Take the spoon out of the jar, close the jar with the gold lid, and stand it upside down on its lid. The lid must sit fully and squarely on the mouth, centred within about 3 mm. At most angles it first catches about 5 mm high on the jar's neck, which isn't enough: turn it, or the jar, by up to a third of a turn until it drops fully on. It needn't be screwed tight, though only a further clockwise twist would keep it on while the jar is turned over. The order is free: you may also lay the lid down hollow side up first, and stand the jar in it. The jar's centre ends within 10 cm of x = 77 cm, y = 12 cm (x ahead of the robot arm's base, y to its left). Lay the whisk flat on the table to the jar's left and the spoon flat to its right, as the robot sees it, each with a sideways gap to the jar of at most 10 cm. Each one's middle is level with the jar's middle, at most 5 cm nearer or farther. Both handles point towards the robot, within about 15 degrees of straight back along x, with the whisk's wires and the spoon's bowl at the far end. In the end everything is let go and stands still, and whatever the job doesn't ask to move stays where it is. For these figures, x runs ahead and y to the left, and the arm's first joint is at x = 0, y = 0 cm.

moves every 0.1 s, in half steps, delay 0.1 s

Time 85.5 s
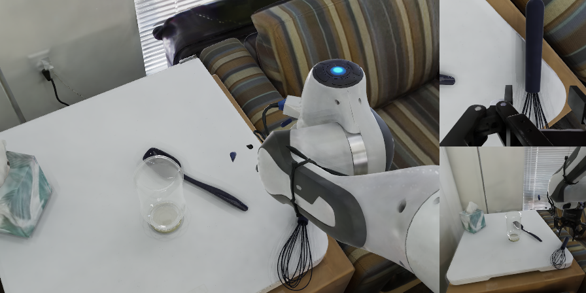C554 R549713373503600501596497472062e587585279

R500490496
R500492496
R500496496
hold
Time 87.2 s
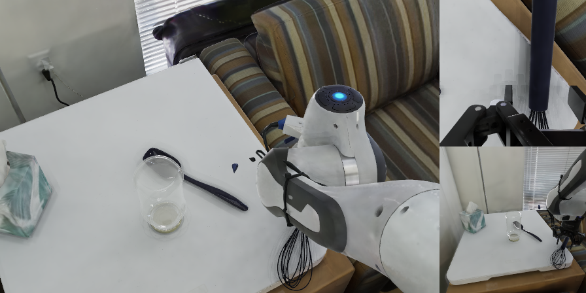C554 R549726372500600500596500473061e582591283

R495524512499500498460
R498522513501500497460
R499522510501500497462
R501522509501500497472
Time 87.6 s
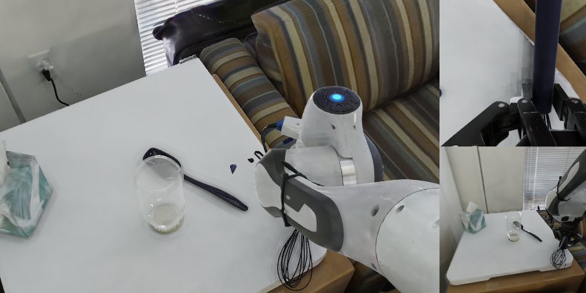C554 R549727372500600500596500473025e582592284

R501520509501500497478
R501520509501500497478
R501520509501500497478
R501520509
R501520509
R501520509
R501520509
R502488508
R504458507
R477428484501520497490
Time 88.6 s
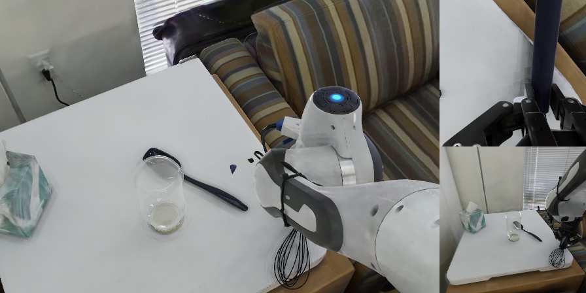C554 R549727373500600500596500473022e582591284

R454402457499540498490
R424414417496562498490
R403434390493576500490
R393456384492584498490
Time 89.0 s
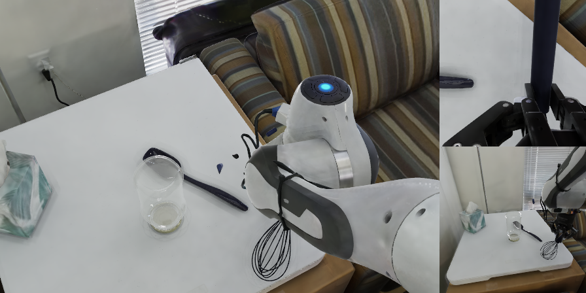C554 R539716369499600503589502455022e586588280

R392470391493590495490
R392478406494592494490
R391482420496592493490
R388490436498592489490e484542496
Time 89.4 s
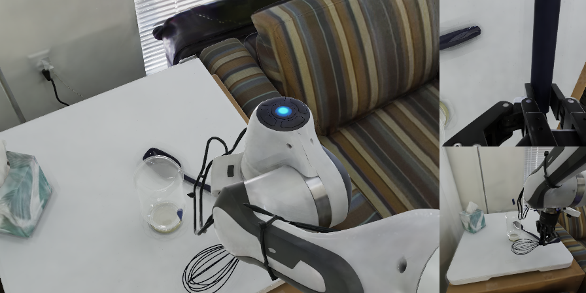C554 R521712352496600499561502421022e589587274

R390498446500590488490e476554502
R388506455500590488490
R387514462500592488490
R387522469499592487490
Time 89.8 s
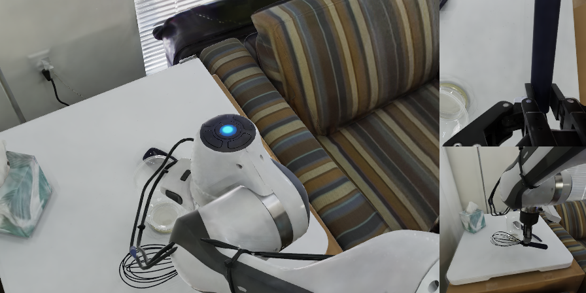C554 R501709342495600498520499402022e587592275

R385528474501590486490
R388536480501588486490
R390544483501584486490
R416568498503564485490
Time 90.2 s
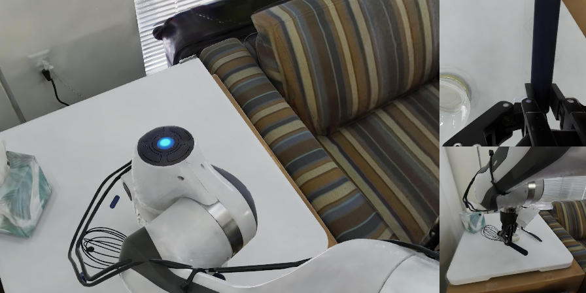C554 R482710338494600497474496403022e581601280

R439590510503544485490
R471596514504526484490
R494592510503514482490
R509578499503508485490e485548541
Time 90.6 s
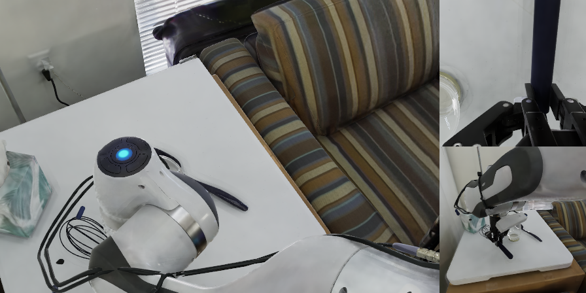C554 R470718340494600498454495412022e575612289

R513566490501504486490e489532529
R515544486502504487490
R513528490503504489490
R514520492504504491490
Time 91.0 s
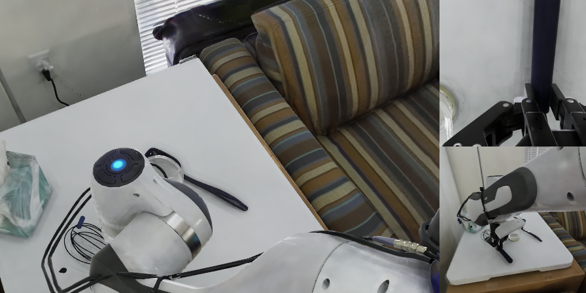C554 R470725340496600497452496412022e574617294

R517520493504504491490
R519522493506504490490
R519522493506504490490
R518520494504502491490
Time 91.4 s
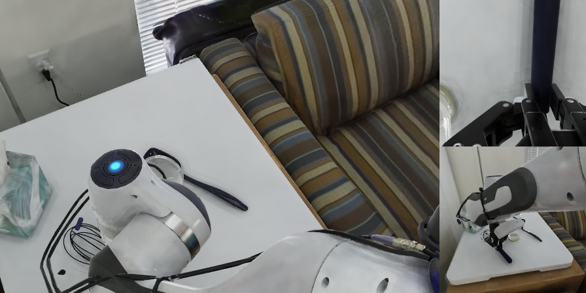C554 R469725340497600498452497413022e573617294

R514518496503500494490
R514516496
R514516496
R512512497
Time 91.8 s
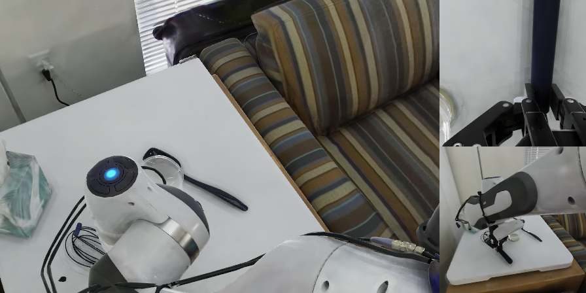C554 R470726339499600500451499413022e573617294

R511510498
R511510498
R511510498
R511510498498500497534
R511510498498500497534
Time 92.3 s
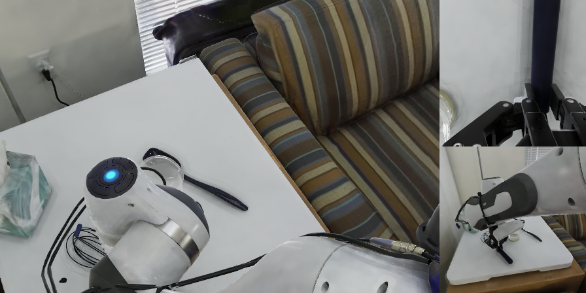C554 R470726339499600500451499413022e573618294

R511510498498500497533
R505504501499500498524
R498492501498500501515
R495484499498500501505
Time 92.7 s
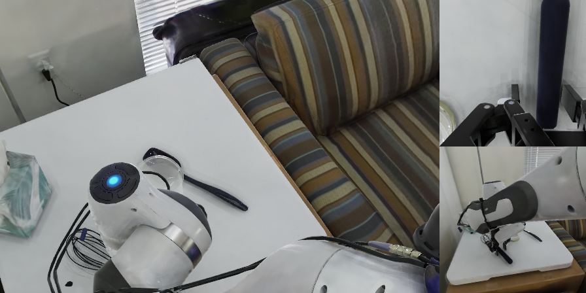C554 R472730339501600500451500413052e573619294

R494482497
R495484499
R496488498
R499492498
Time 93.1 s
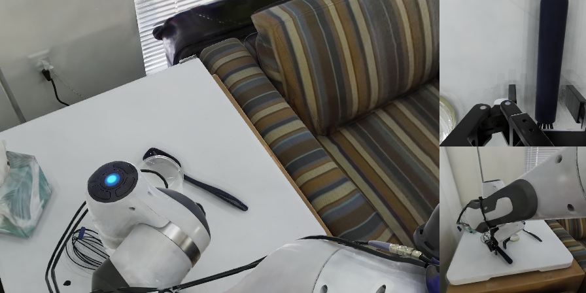C554 R471728340501600500451501413055e573619294

R501496497
hold
hold
R501474497
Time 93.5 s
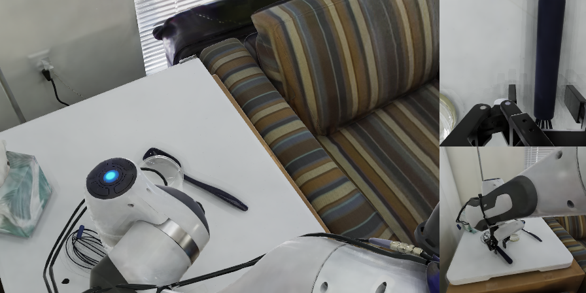C554 R471727339501600499451500413055e573618294

R498448497
R498414497499500503500
R501388497502500503500
R510366494504498507516
R518354492508496509516
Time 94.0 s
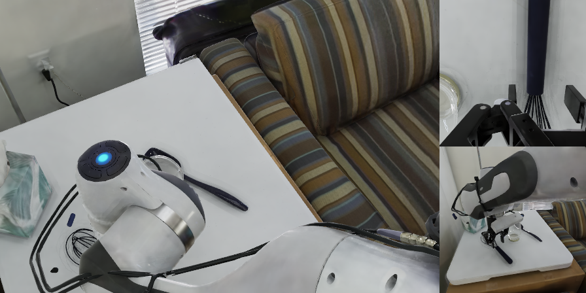C554 R468716340498600499450498413056e574612293

R528354488510494513526
R533358485510494513516
R533386490509494511517
R529414494511494510511e544424456
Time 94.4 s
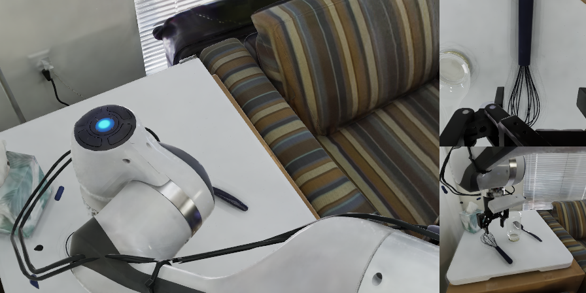C554 R468694338492600502450498413081e579600285

R524452502509494507500e530448473
R515478505507494505500
R510492508506494503500
R503498510507494505500
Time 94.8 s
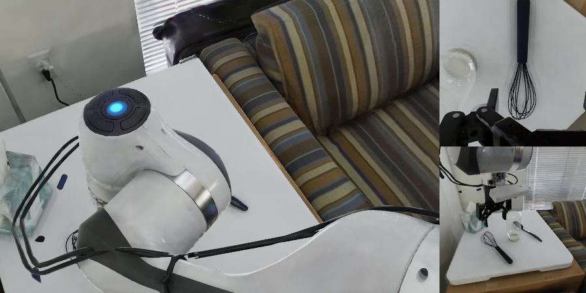C554 R471685337490599503450498413088e583593281

R500498507507492505500
R498496504507492505500
R498496501505494504500
R499494498
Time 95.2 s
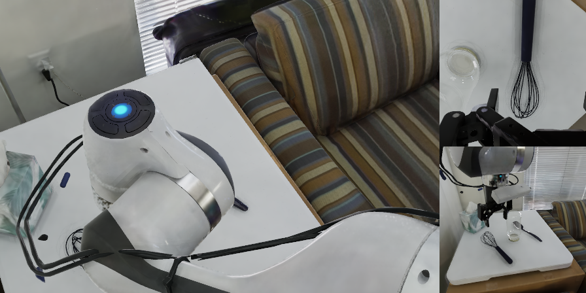C554 R472686338489599505452500412088e583593281

R499494498
R500496500
hold
hold
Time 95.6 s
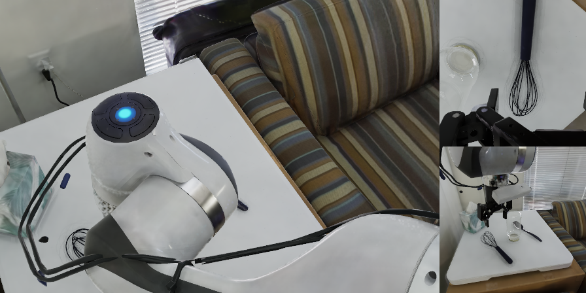C554 R472685337488599506453500412088e584592280

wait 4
R498500504
R498500504
hold
hold
hold
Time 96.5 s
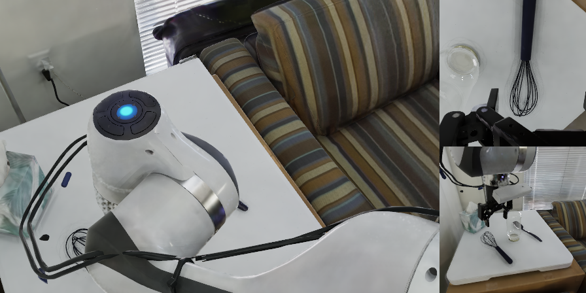C554 R472685338488599506453499412088e584591280

hold
hold
hold
hold
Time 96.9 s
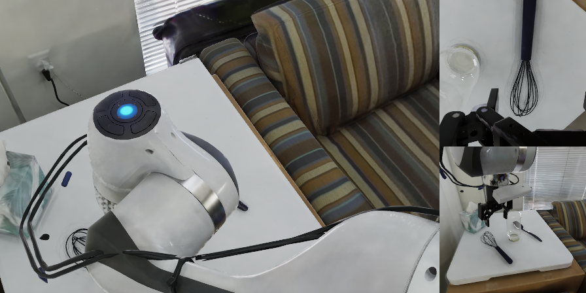C554 R472685338488599506453499412088e584591280

hold
hold
hold
hold
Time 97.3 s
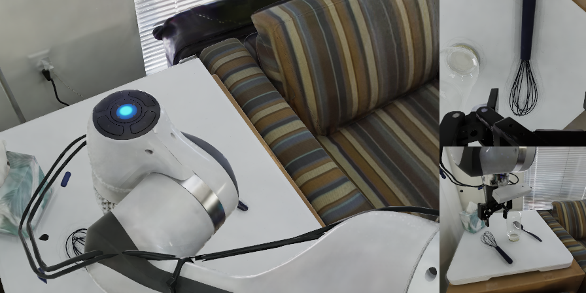C554 R472685338488599506453499412088e584591280

hold
hold
hold
hold
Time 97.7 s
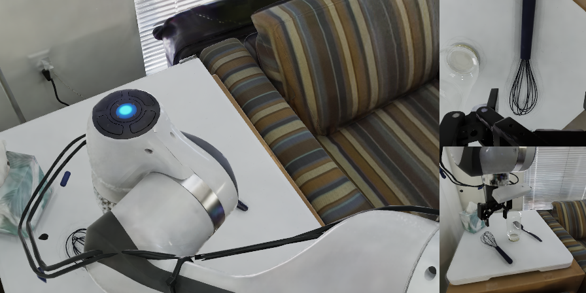C554 R471685338488599506453499412088e584591280

done
